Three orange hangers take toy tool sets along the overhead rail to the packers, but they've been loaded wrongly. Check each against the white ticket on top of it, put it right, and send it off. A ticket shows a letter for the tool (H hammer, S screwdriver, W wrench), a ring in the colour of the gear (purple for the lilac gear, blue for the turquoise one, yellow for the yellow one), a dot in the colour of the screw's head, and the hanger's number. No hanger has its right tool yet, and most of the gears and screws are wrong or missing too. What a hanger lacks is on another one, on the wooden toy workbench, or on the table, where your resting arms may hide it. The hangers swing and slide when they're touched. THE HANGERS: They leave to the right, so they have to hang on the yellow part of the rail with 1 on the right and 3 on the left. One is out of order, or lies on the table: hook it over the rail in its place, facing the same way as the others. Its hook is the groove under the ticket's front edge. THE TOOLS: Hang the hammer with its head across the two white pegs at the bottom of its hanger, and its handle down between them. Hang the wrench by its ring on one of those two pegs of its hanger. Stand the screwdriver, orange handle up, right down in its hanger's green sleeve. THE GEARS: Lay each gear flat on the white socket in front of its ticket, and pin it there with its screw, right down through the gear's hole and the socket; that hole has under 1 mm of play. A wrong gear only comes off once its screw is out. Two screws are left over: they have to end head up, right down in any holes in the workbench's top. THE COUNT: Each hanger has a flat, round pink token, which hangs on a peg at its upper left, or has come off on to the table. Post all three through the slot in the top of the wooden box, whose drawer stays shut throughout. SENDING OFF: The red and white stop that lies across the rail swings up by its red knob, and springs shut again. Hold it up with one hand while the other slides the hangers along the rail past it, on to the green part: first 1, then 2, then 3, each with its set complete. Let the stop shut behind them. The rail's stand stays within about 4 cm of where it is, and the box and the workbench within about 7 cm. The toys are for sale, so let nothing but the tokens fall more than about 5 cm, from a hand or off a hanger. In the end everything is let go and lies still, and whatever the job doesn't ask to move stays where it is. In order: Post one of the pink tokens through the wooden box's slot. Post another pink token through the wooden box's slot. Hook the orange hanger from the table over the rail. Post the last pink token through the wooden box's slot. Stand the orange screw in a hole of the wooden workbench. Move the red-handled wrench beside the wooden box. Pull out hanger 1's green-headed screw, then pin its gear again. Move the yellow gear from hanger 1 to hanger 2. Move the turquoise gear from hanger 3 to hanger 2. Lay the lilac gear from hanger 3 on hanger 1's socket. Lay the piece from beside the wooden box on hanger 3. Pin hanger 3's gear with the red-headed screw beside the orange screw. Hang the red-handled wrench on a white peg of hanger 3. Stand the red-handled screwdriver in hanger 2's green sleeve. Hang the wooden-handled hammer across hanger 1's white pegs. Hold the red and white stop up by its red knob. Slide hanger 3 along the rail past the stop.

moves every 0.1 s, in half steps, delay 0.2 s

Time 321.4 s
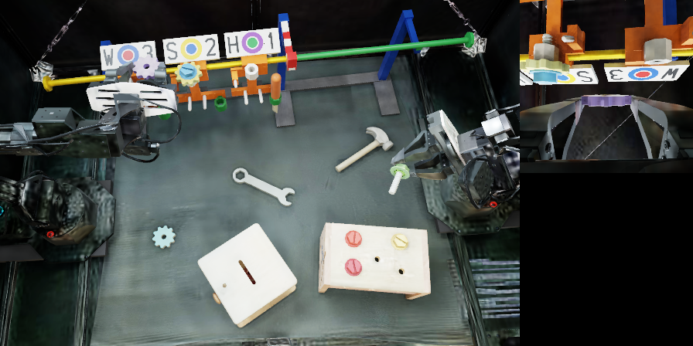C569 R560687326422562488561568459025 L448671376506546588600500493050

R496516494 L573486516508514505490
R496514494 L583486516508516503490
R496514494 L563490515508512503490
R496514494 L563490513508514503490
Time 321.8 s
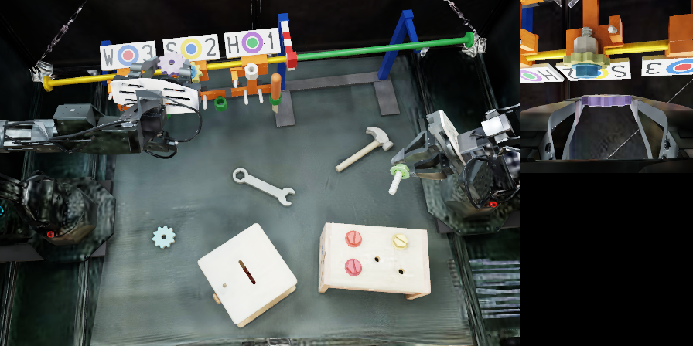C569 R560687326422562488561568460025 L460670376514545588599501484050

R496514494 L573490516508514503490
R498516494 L583488516510516501490
R498516494 L563490515508512501490
R496512494 L563488515508514501490
